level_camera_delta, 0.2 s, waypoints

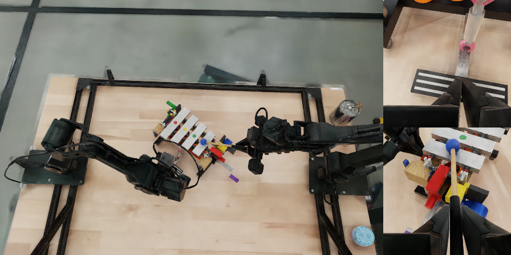R 170 896 346, -72 67 17, 22 0 97, 10. L -55 1034 323, 30 77 57, 89 0 -47, 0. Camera 1070, 2 91 42, 100 -2 0

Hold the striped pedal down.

R490481509500500499490 L499502500499500500500
